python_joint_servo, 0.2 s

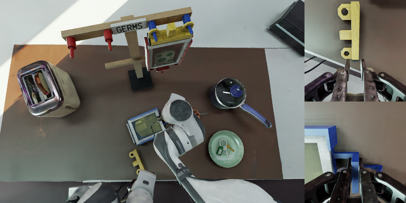R joints 44 16 -13 -118 6 134 5, 500 -90 28, -1 2 -100, 39 -92 -2, 12. L joints -68 -16 3 -148 2 133 -88, 204 37 80, 0 1 -100, 42 -91 -1, 24. Camera 470 4 763, 15 -2 -99, 0 -100 2
right.servo_j([0.761, 0.286, -0.235, -2.052, 0.103, 2.341, 0.095])
right.gripper.move(0.012)
left.servo_j([-1.188, -0.278, 0.048, -2.585, 0.036, 2.320, -1.537])
left.gripper.move(0.024)

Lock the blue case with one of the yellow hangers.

right.servo_j([0.771, 0.316, -0.245, -2.027, 0.101, 2.341, 0.101])
right.gripper.move(0.000)
